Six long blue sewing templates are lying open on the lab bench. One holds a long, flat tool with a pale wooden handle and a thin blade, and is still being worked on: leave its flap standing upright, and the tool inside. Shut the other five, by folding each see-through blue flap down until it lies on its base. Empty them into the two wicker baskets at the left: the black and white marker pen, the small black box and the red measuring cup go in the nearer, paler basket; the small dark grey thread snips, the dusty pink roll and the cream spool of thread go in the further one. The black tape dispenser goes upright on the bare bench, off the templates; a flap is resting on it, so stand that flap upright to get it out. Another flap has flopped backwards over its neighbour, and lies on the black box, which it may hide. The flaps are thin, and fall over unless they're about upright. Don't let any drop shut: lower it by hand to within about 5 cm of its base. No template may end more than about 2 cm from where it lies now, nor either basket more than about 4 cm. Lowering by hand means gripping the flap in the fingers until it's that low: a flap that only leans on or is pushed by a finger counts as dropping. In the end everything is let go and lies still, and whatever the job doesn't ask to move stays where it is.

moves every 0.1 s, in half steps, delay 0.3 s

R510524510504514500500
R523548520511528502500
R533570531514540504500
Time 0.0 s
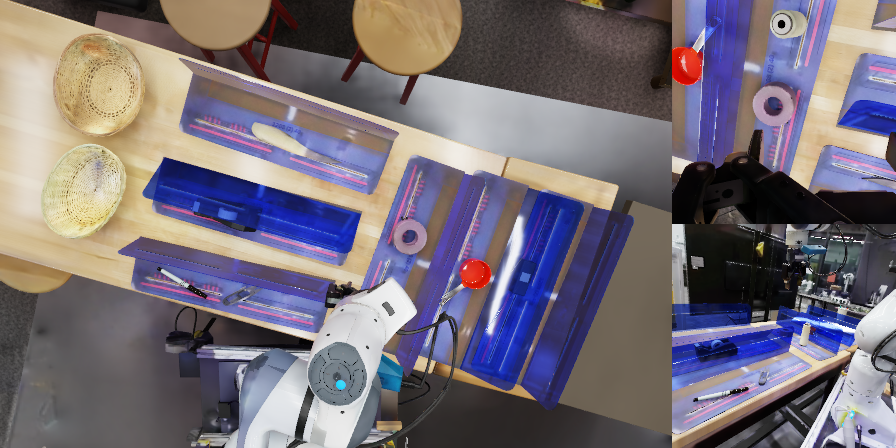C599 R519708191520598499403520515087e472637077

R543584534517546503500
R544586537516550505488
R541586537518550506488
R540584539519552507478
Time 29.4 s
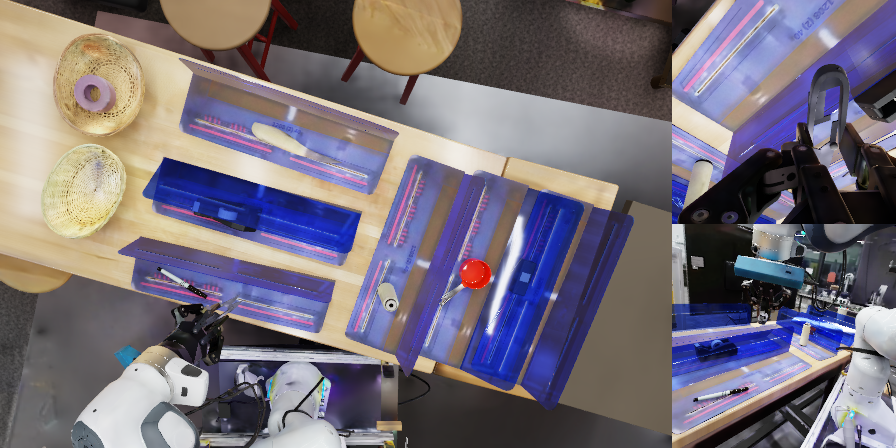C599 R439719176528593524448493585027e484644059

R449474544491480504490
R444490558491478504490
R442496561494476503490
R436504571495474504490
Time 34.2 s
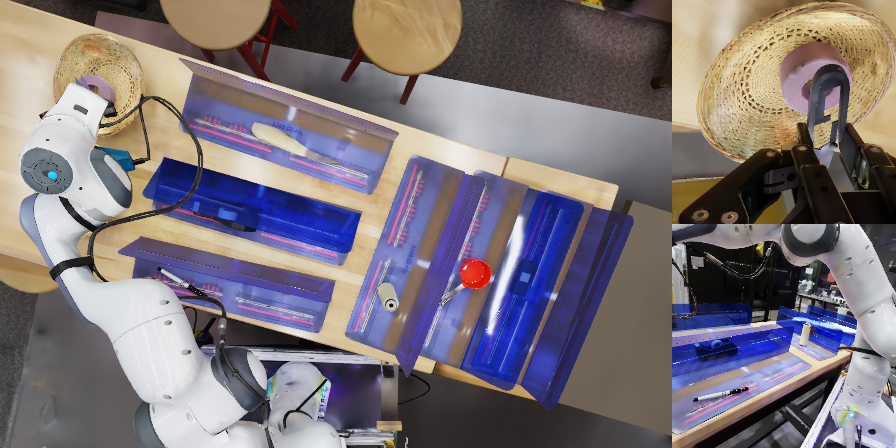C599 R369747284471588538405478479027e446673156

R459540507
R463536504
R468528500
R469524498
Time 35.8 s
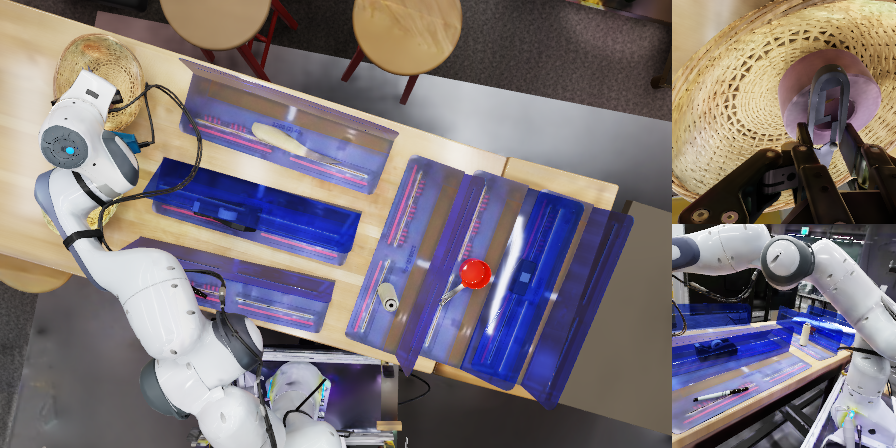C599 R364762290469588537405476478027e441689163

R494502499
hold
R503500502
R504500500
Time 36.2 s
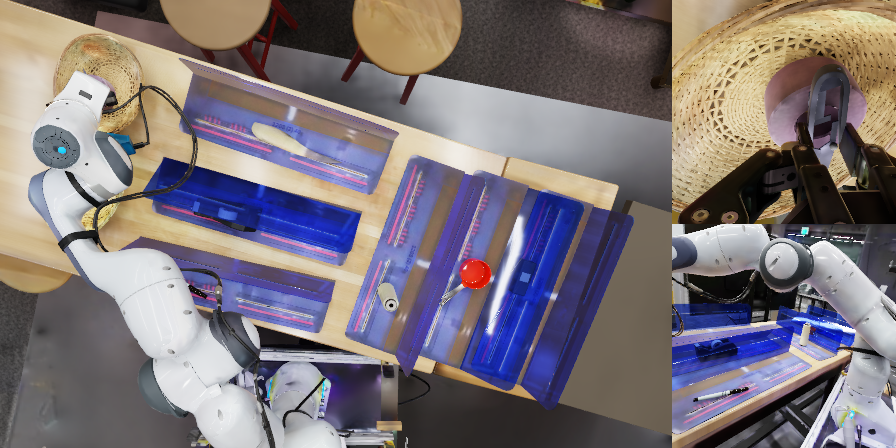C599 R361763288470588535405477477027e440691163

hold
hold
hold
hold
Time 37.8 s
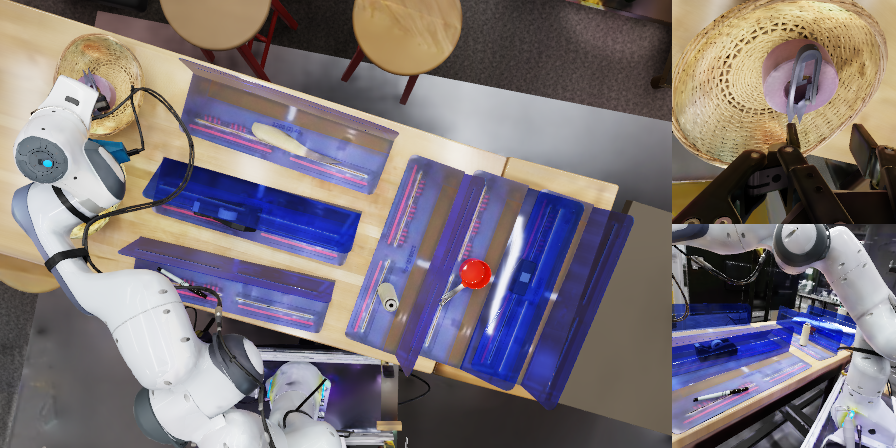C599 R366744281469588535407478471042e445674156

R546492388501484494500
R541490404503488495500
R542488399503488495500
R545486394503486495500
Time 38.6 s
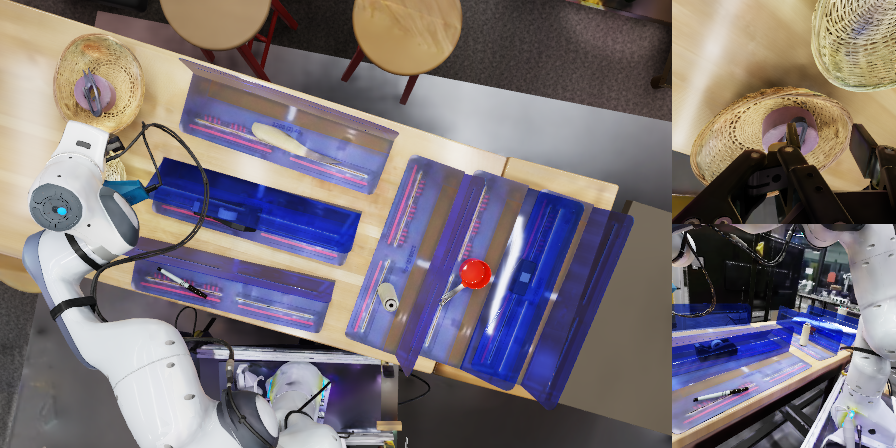C599 R375742257469591528410482459042e454654141

R546484392506484494500
R541486408506488494500
R543486405506488494494
R544486403506486494494
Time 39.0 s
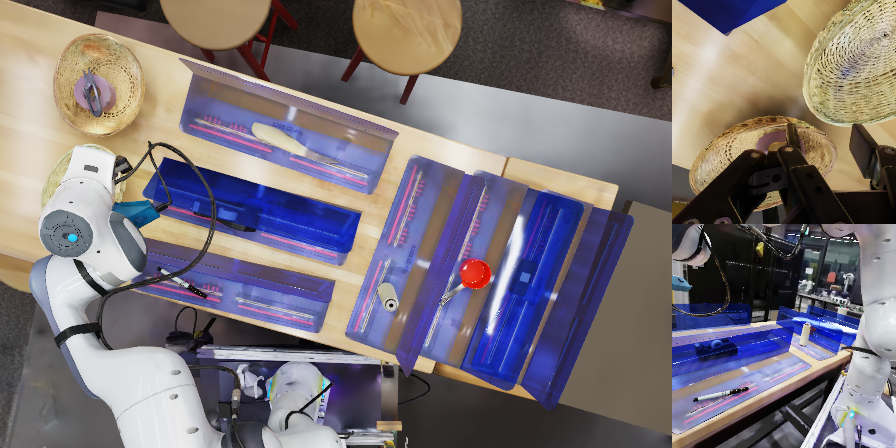C599 R379740246470592525413484453042e457648132

R546486395506484494495
R541486413506488494500
R545486410506488494500
R547486407507488492500
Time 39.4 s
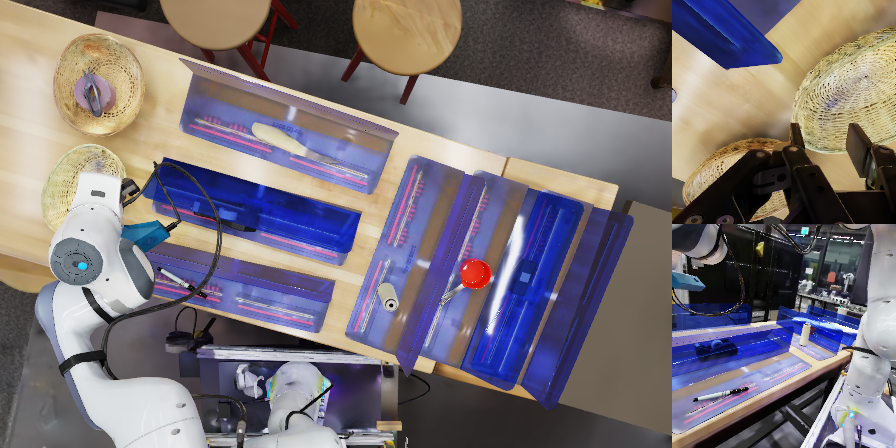C599 R383739234470593523416486447036e460643122

R550486397507486492500
R544488412507488492500
R547486407505488491500
R547486402505486491500
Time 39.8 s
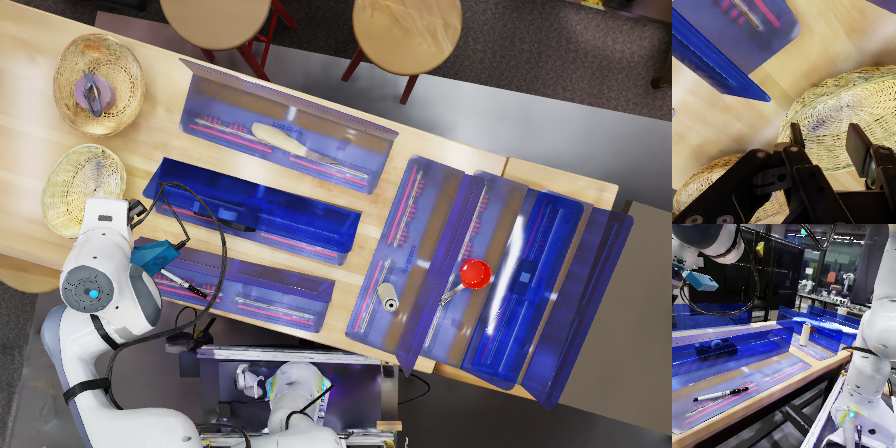C599 R387738223470593521420488441037e462639112

R547486393502484492500
R541488408504488493500
R542486407504488493500
R546488404504486493500
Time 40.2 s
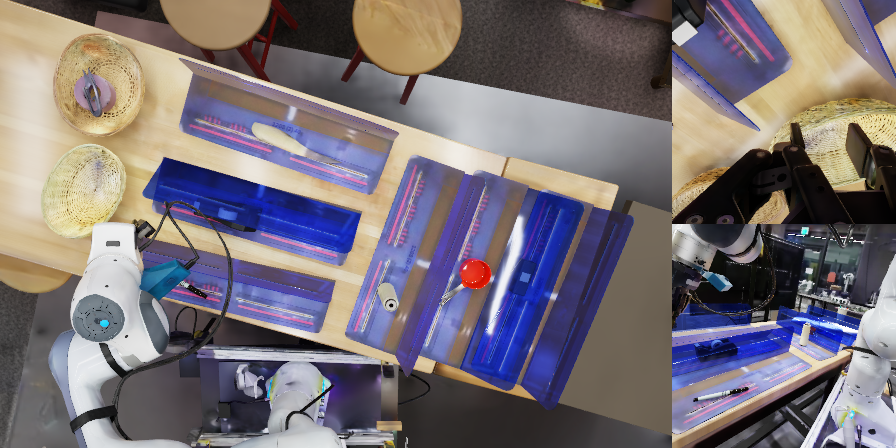C599 R392737212471594520424490436037e464637101

R551488395502484492500
R544488412504488493500
R545492410505488491500
R547498407505486491500
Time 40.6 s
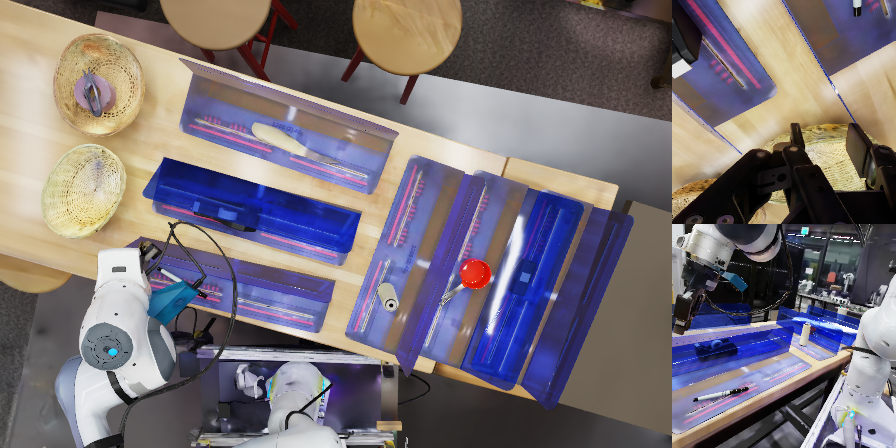C599 R396736200472594518428492431037e467636089

R547502402505484491500
R547524407505482491500
R545544413505482491500
R540554426504484493500
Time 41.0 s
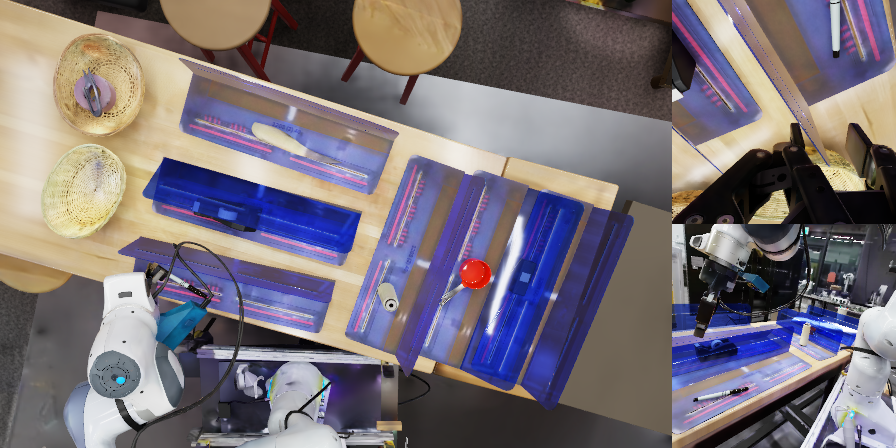C599 R400735188474595516433494426037e471637078

R536568442504484493500
R528578459506484494500
R523580472507486495500
R518570480507488495500
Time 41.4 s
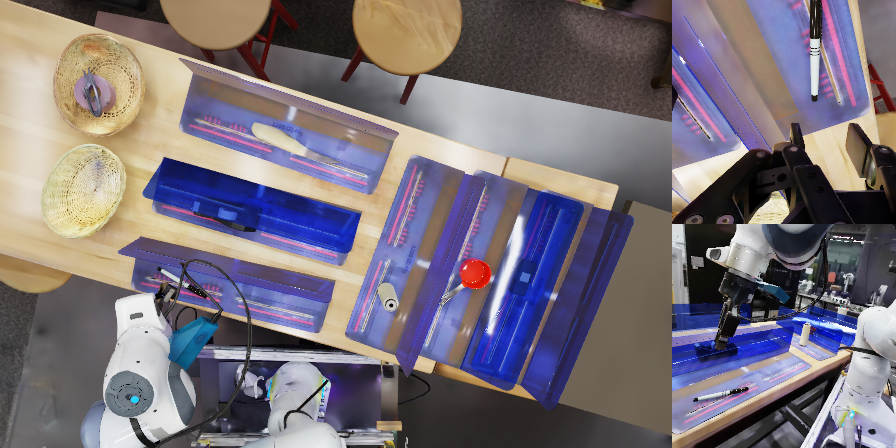C599 R405742176476596512440495420037e474639071

R509564492506492497500
R500554500507496500500
R496548507507498500500
R493544508505498499500
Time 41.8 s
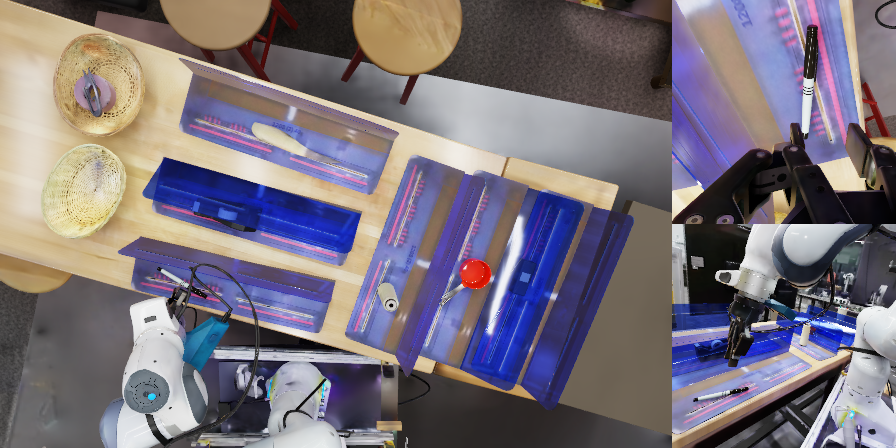C599 R408753172478597511445497416037e475639072

R493538508505498499500
R493532508
R493528508505498499500
R494526506505498499500
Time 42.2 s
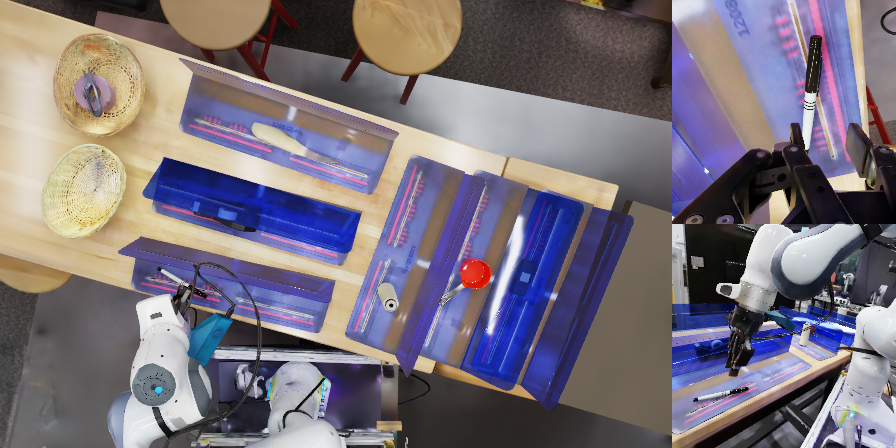C599 R407758172478597512446498416037e474638076

R494526506505498499500
R494522506507498500500
R495516504507498500500
R496510502506498501500
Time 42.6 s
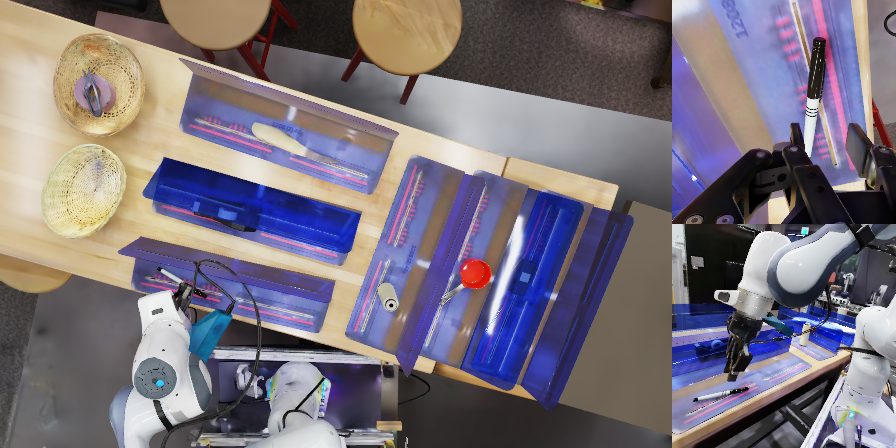C599 R407762172478597511446498416037e472637079

R498506503
R498504503
R500504504505500499500
R501504503
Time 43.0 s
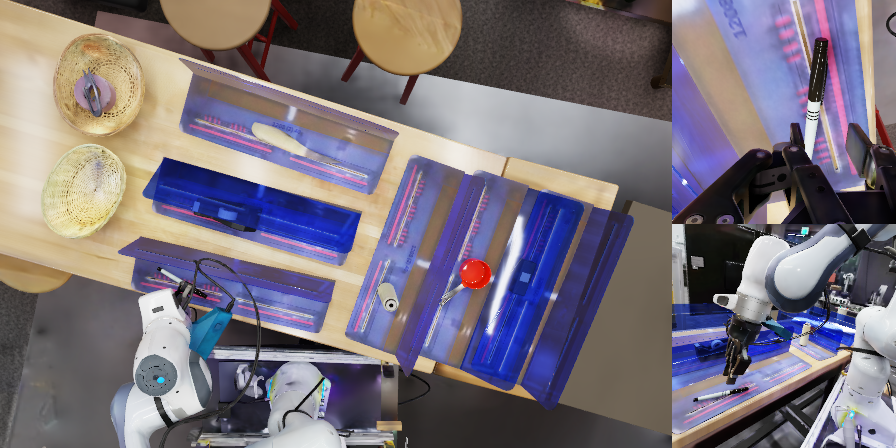C599 R406763172478597511447497415037e472637081

hold
hold
hold
hold
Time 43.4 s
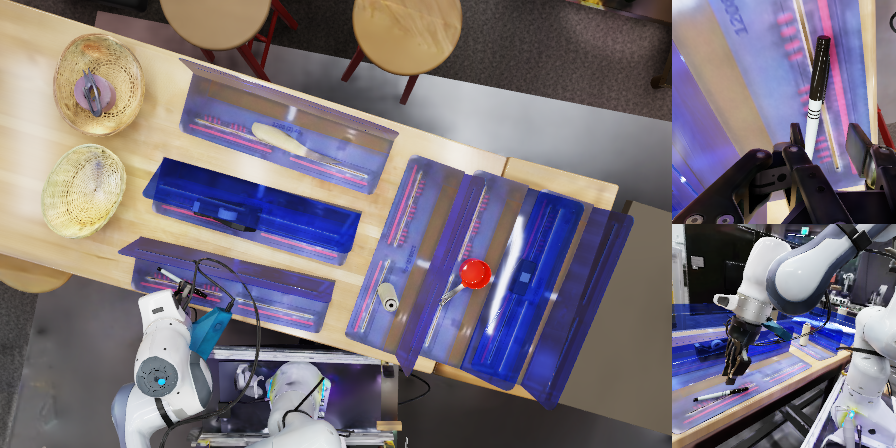C599 R406764173478597513447499415037e471637081

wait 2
R497518505
R492532507500500500500
R489542507
R489542507498498499500
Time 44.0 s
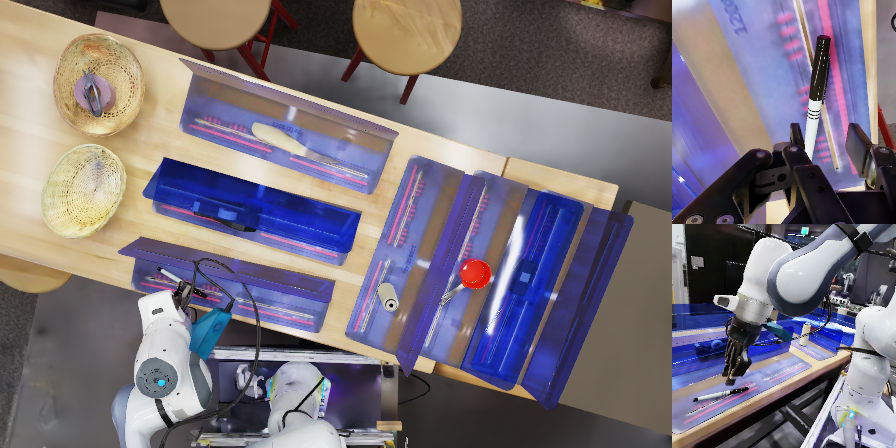C599 R406764173478596514447500415037e470637083

R488538505
R486530504
R485522505
R485518505
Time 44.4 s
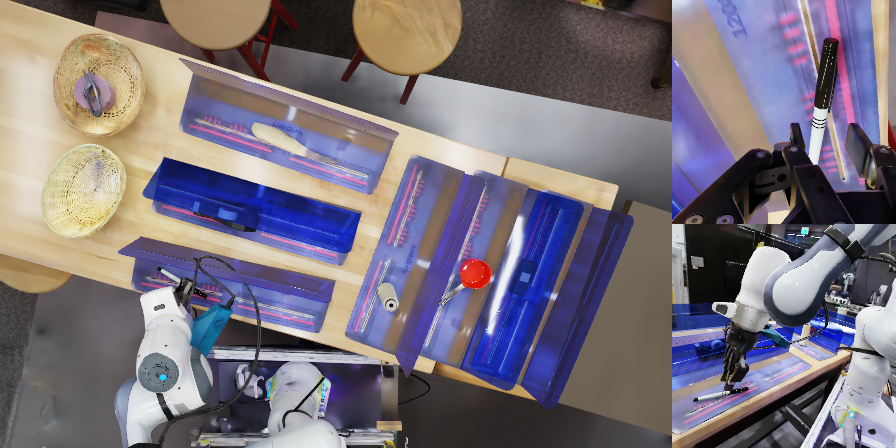C599 R406770173479597514447500415037e468636087

R484518507
R483518506
R483514506
R484508504
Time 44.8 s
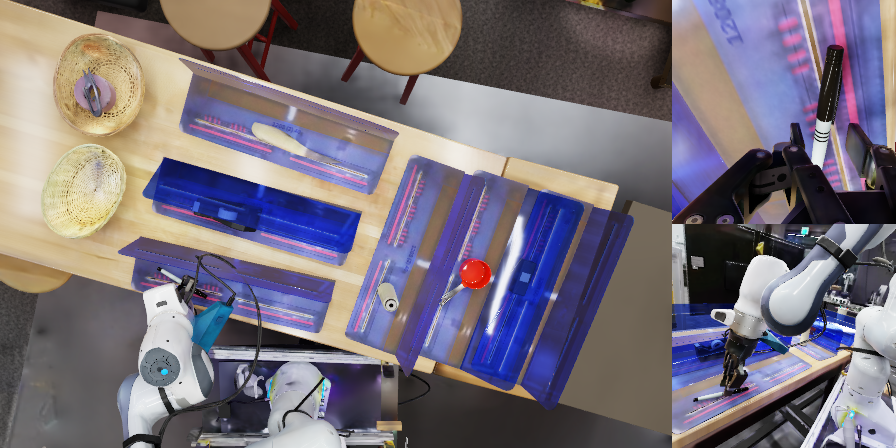C599 R405773174479597514447501415037e466636091

R485502505
R486498504
R487498502
R489498503
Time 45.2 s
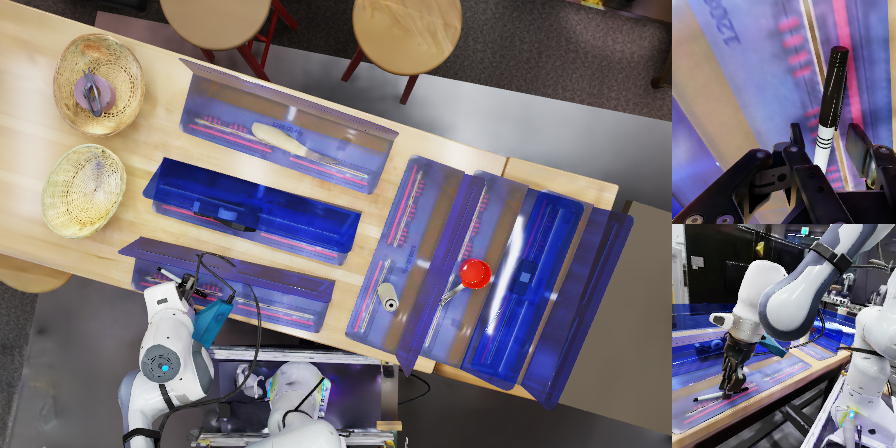C599 R405775174479597514447501415037e465636094

R490498501
R493498500
R497500501
hold
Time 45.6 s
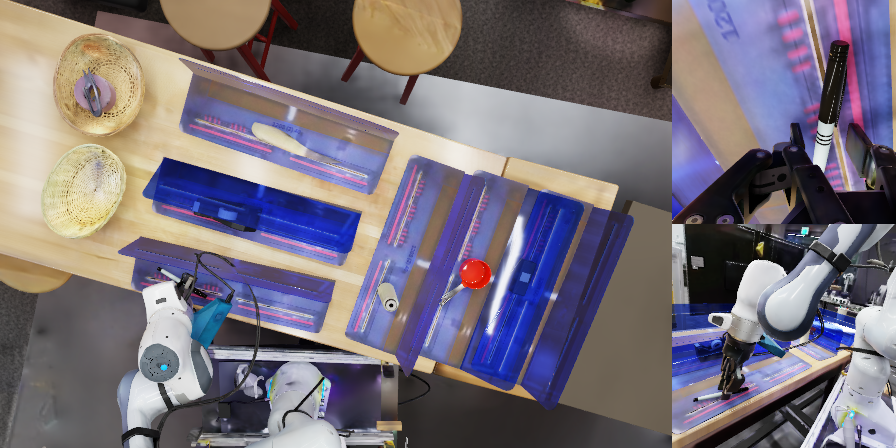C599 R404775174479597514447500415037e465636094

hold
hold
hold
hold
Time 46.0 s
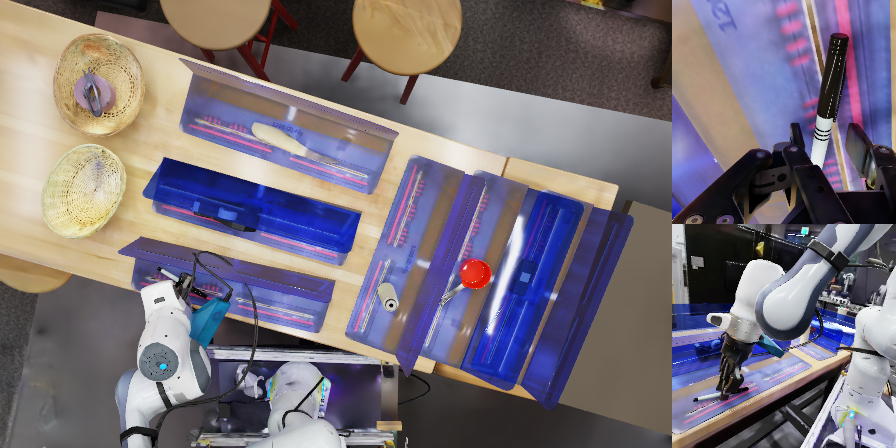C599 R403775175478597513448500415037e465636095

hold
R500498500500500500463
R500500500500500500463
R500500500500500500466
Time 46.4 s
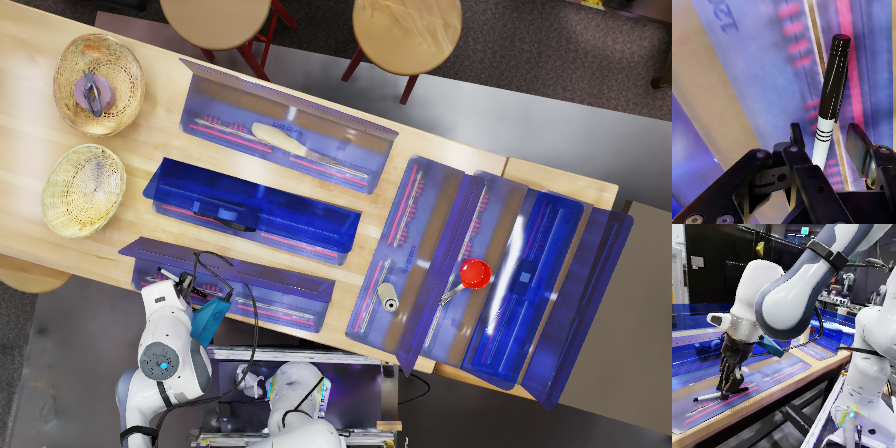C599 R403775175478597513448500415037e465636095

R501500498500500500476
R501500498500500500486
R501500498500500500490
R500500500500500500490
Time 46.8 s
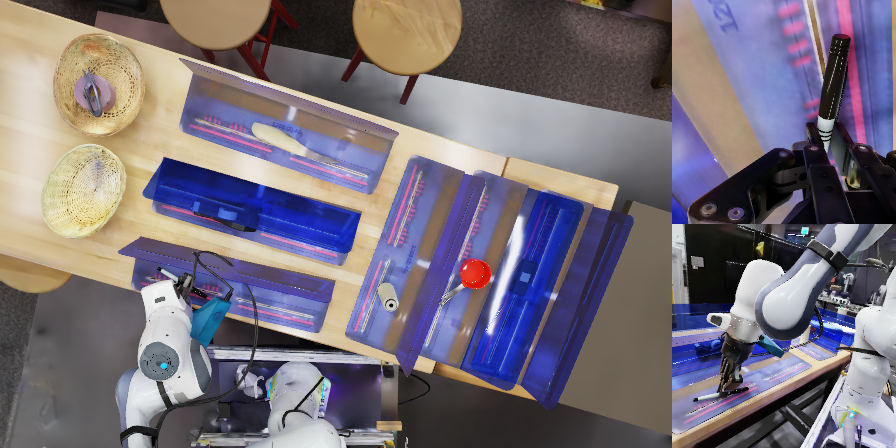C599 R403775175478597513448500415010e465636095

R500500500500500500490
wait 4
R500468500
R500436500500496500490
R498396503500484500490
R499366506503474499490
R501344510504462498490
R503338511504454498490
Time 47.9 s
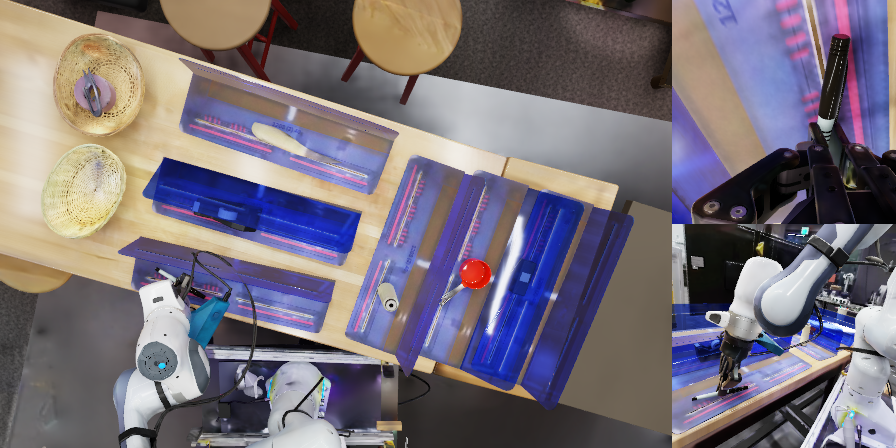C599 R402771175477597512449498414010e467636091

R502338513505448496490
R503344515503446495490
R499364522503446495490
R494384531504446493490
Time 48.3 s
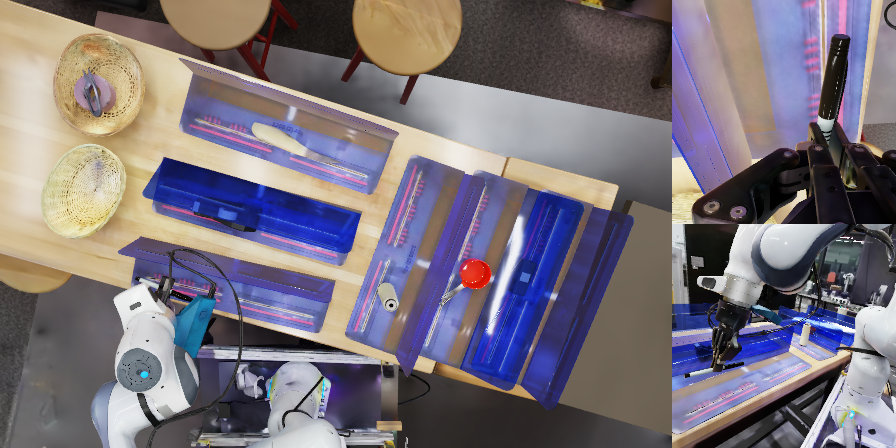C599 R399748177473596507468498405010e473637082

R484418544502446492490
R475444555502446492490
R464482571501448491490
R456510585499450490490
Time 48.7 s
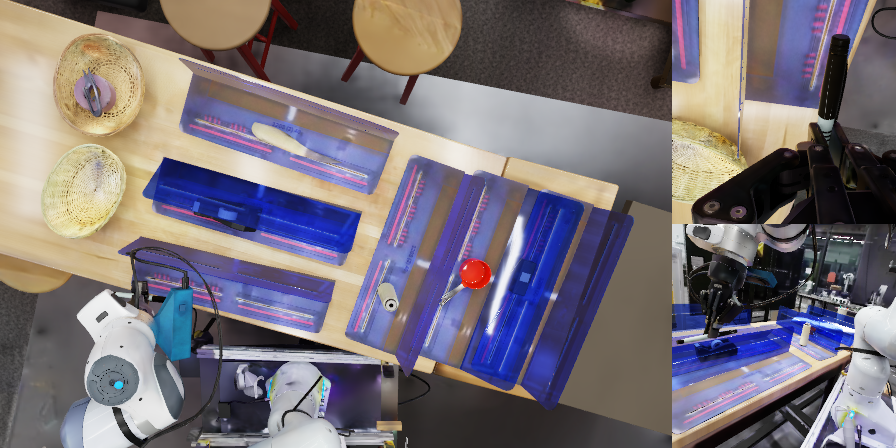C599 R396727180470595501499501400010e476637082

R465524577499462490490
R464538579499466490490
R464544579499466490490
R461546579499466490490
